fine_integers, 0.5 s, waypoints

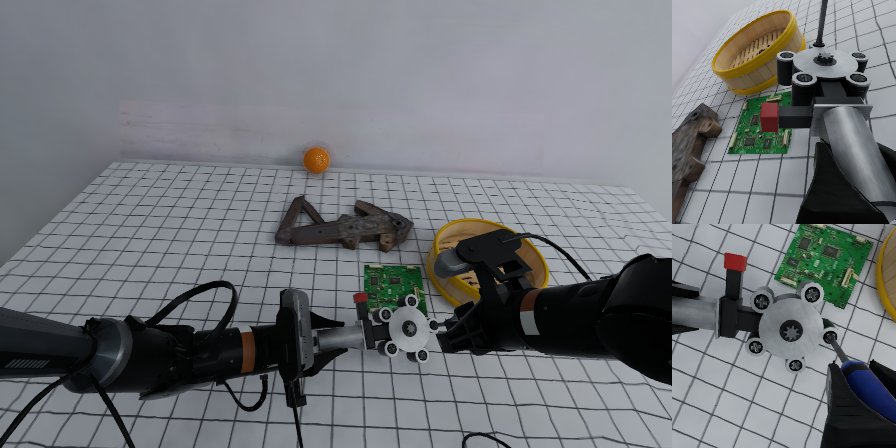R 231 -147 151, 44 16 -88, 36 -93 1, 20. L 238 14 87, 35 -85 -40, -88 -15 -46, 29. Camera 23 30 512, 74 -2 -68, 1 -100 4
23092,-14695,15147,-29214,-5571,-7354,1957,23828,1420,8711,15593,-17795,14720,2889

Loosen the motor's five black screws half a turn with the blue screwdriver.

22711,-14749,15378,-26217,-17837,-7751,0,23666,1293,8845,15434,-17827,14759,0
